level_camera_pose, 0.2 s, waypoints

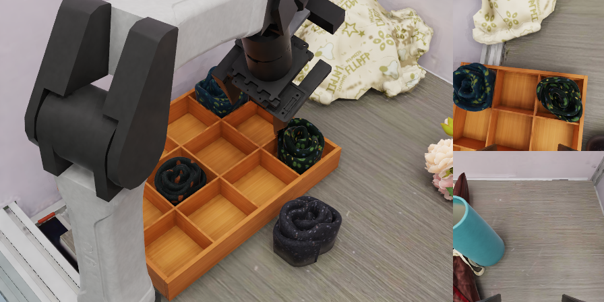R 536 485 84, 53 70 49, 68 0 -73, 74. L 47 571 630, 15 89 43, 77 17 -62, 74. Camera 701, 1 72 70, 100 -1 0
R634621271553570549568500427074 L512643408515589543577517438074

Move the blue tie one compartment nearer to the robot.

L507644416516591539573516434074
